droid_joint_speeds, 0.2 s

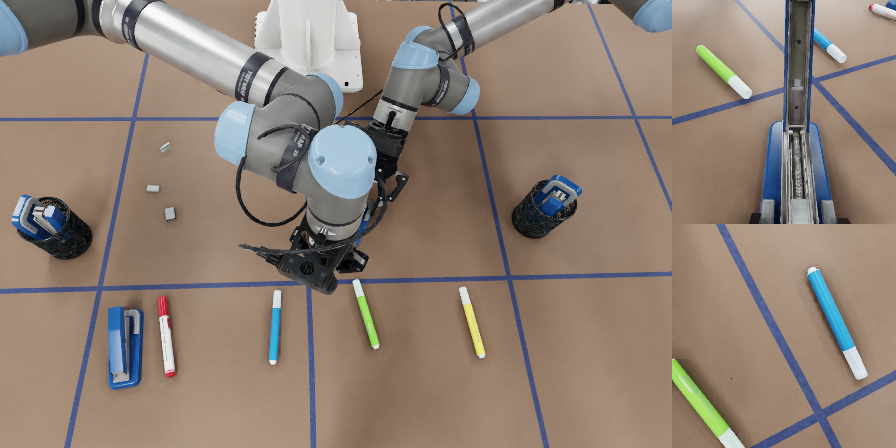R joints 38 -23 55 -84 110 87, 609 19 104, 7 -4 -100, -45 -89 0, 4. L joints -16 -116 -85 -142 -65 -50, 446 100 17, 63 -32 -71, -46 -89 -1, 57. Camera 852 -10 807, -42 6 -91, 5 100 5

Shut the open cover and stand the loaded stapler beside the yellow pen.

[-0.07, -0.02, 0.30, -0.25, 0.21, 0.08, 0.95, 0.00, 0.00, 0.00, 0.00, 0.00, 0.00, 0.80]
